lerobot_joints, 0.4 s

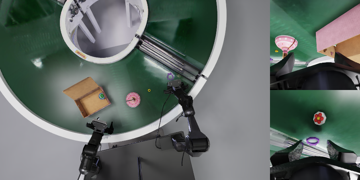R joints -10 102 -55 20 21 -28, 399 -364 46, 51 0 -86, 2 100 2, 59. L joints -28 74 -51 -4 38 4, 280 128 156, 58 -29 -76, 50 87 4, 80. Camera 380 -85 1189, 4 -2 -100, -26 -97 1
{"right_j1.pos": -9.9, "right_j2.pos": 101.9, "right_j3.pos": -54.5, "right_j4.pos": 19.9, "right_j5.pos": 20.7, "right_j6.pos": -28.0, "right_grip.pos": 70, "left_j1.pos": -28.3, "left_j2.pos": 74.3, "left_j3.pos": -51.4, "left_j4.pos": -4.3, "left_j5.pos": 38.0, "left_j6.pos": 4.3, "left_grip.pos": 94}

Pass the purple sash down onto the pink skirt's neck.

{"right_j1.pos": -9.9, "right_j2.pos": 102.0, "right_j3.pos": -53.9, "right_j4.pos": 20.5, "right_j5.pos": 17.6, "right_j6.pos": -28.8, "right_grip.pos": 71, "left_j1.pos": -28.3, "left_j2.pos": 74.3, "left_j3.pos": -51.4, "left_j4.pos": -4.3, "left_j5.pos": 38.0, "left_j6.pos": 4.3, "left_grip.pos": 94}
